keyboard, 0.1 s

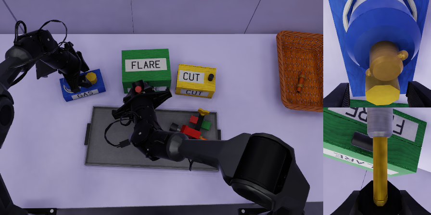R -35 722 361, -11 53 84, -91 28 -29, 34. L -209 784 437, 35 93 7, -24 2 97, 52. Camera 855, 3 92 39, 100 -4 0

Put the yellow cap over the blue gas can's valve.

R> x34 L> d1 f3 x1
